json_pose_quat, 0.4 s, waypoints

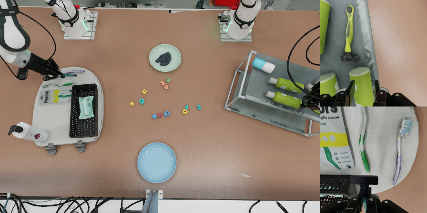R 395 -498 121, 1 52 -85, -100 -5 -4, 9. L 593 642 277, 0 -5 -100, 87 -49 2, 38. Camera 882 21 1035, -33 0 -95, 0 100 1
{"right": {"position": [0.395, -0.498, 0.121], "rotation": [0.200, -0.701, 0.660, 0.182], "gripper": 0.009}, "left": {"position": [0.593, 0.642, 0.277], "rotation": [0.022, 0.864, 0.504, -0.013], "gripper": 0.038}}

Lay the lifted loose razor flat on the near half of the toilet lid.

{"right": {"position": [0.380, -0.548, 0.101], "rotation": [0.177, -0.708, 0.657, 0.189], "gripper": 0.000}, "left": {"position": [0.603, 0.702, 0.277], "rotation": [0.001, 0.880, 0.475, -0.009], "gripper": 0.037}}
